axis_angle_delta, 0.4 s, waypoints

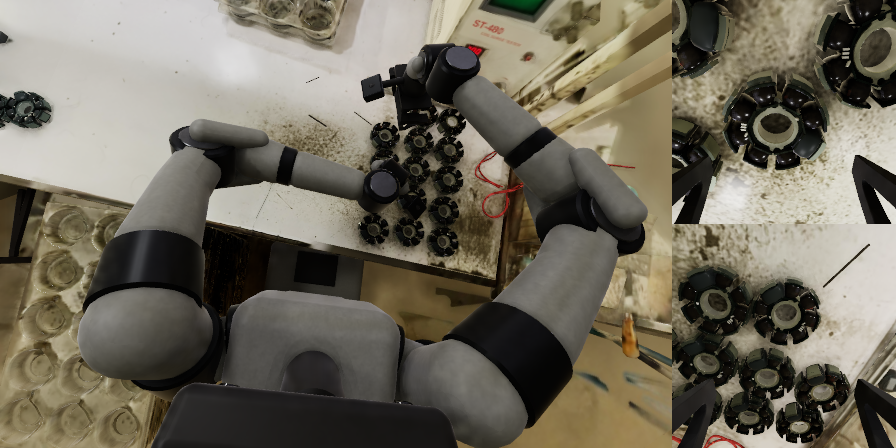R 542 -139 155, 0 -1 -100, 97 26 0, 89. L 353 -121 71, -1 0 -100, -83 56 1, 89. Base. Camera 152 15 742, 15 -6 -99, 13 -99 8

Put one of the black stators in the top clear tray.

right position: 0.2 0.1 0.1; rotation: 0.36 -0.75 -0.56 0.9
left position: 0.2 -0.1 -0.1; rotation: 0.14 -0.90 -0.40 0.7
base: 0.0 0.0 0.0
